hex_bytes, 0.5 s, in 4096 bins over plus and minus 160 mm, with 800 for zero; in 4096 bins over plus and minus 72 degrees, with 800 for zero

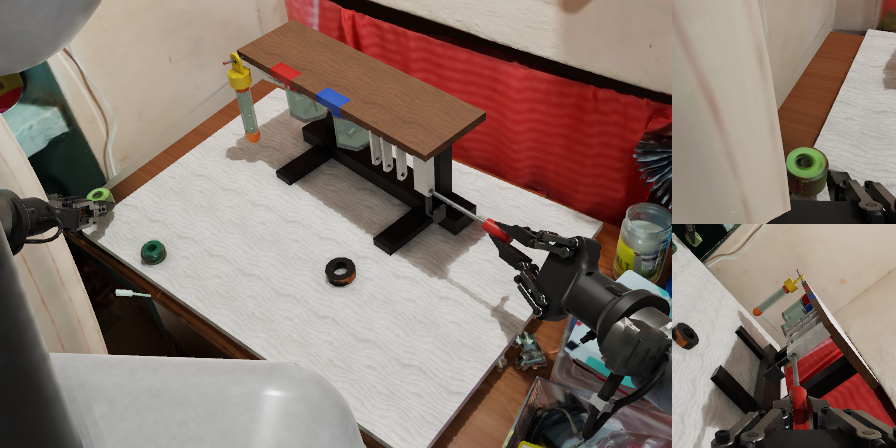R 111 577 552, -50 16 85, 45 -79 41, 15. L -424 672 763, 26 59 77, 95 0 -32, 35. Camera 736, -8 70 71, 99 12 0

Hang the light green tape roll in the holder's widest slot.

800800800800800800FFF81EC817F56487BD6A8B05
